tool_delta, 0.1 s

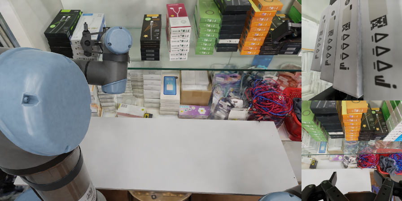R 370 341 477, 1 87 49, 100 0 -3, 88. L -200 502 728, -34 57 75, -1 -80 60, 0. Camera 518, -2 76 65, 100 2 0

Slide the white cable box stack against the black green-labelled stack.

L506502501500500500499
